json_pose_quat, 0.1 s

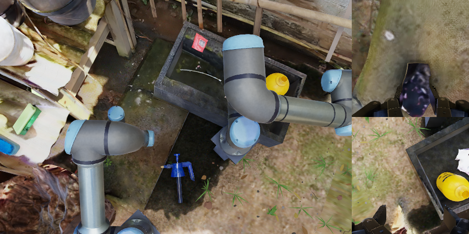R -170 -673 469, 0 0 -100, 100 -9 0, 88. L 447 72 27, -6 19 -98, -74 -67 -9, 44. Camera 23 51 1727, 17 -16 -97, -69 -72 0
{"right": {"position": [-0.170, -0.673, 0.469], "rotation": [0.001, 0.740, 0.673, -0.001], "gripper": 0.088}, "left": {"position": [0.447, 0.072, 0.027], "rotation": [0.076, -0.912, 0.399, 0.063], "gripper": 0.044}}

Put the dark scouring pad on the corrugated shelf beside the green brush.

{"right": {"position": [-0.170, -0.673, 0.468], "rotation": [0.000, 0.740, 0.673, 0.000]}, "left": {"position": [0.448, 0.071, 0.041], "rotation": [0.075, -0.912, 0.399, 0.062], "gripper": 0.004}}
